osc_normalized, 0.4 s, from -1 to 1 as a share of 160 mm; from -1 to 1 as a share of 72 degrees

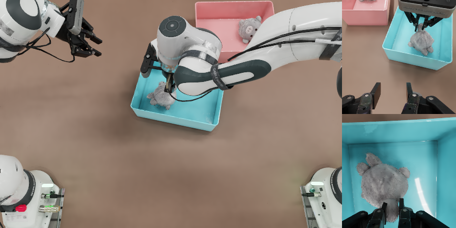R 369 25 95, 0 0 -100, 97 -25 0, 18. L 451 282 222, 0 -57 -82, -100 -1 0, 43. Camera -91 27 1040, 34 1 -94, -1 -100 -1

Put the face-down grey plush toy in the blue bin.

[-0.002, -0.003, 0.025, 0.000, 0.000, 0.000, -0.35, 0.000, 0.000, 0.000, 0.000, 0.000, 0.000, 0.00]
